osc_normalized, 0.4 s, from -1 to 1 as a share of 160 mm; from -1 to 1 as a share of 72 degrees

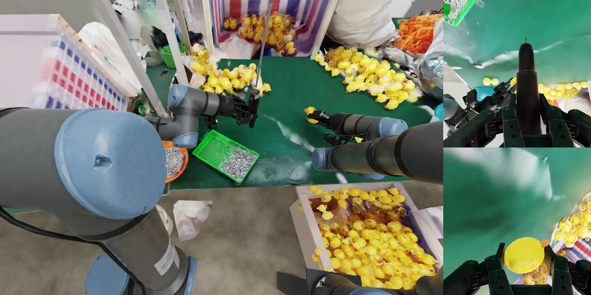R 643 -283 72, 62 45 -64, 5 79 61, 52. L 574 -17 170, 29 -79 -54, 94 35 0, 33. Camera 76 0 760, 49 12 -86, 13 -99 -7

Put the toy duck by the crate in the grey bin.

[-0.103, 0.382, 0.141, 0.416, 0.212, -0.344, 0.74, 0.000, 0.000, 0.000, 0.000, 0.000, 0.000, 1.00]
